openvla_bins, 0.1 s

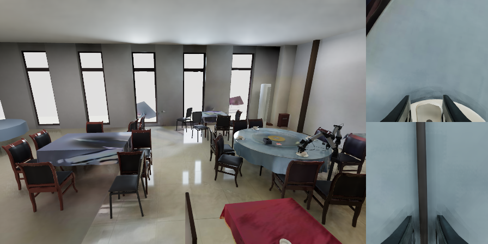R 2712 504 3186, -10 93 36, 75 -17 64, 22. L 1987 514 2885, -55 83 8, -31 -30 90, 30. Camera 1235, 0 -97 -25

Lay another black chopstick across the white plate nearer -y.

128 128 127 128 128 128 58 128 122 127 128 128 128 78
